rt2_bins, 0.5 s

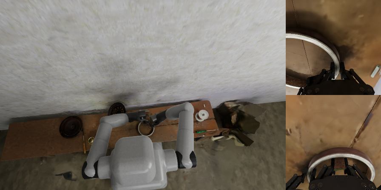R 299 -119 20, -3 10 -99, -92 -38 -1, 17. L 350 -67 20, 1 -13 -99, 100 2 1, 11. Camera 43 -36 1393, 39 -3 -92, -10 -100 -1

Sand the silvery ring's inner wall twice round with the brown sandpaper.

0 127 129 128 128 128 128 255 123 149 128 128 128 200 255
